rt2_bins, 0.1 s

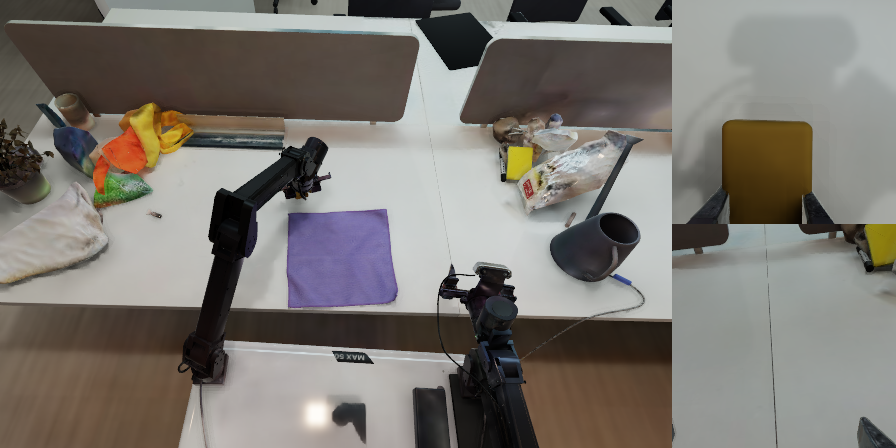R 240 -307 110, 96 -3 -29, -6 -99 -8, 88. L 509 145 52, 38 15 -91, 36 -93 0, 33. Camera -151 32 926, 53 0 -85, 4 -100 2

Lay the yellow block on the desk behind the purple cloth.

0 128 128 128 128 128 128 1 130 122 122 128 127 127 255
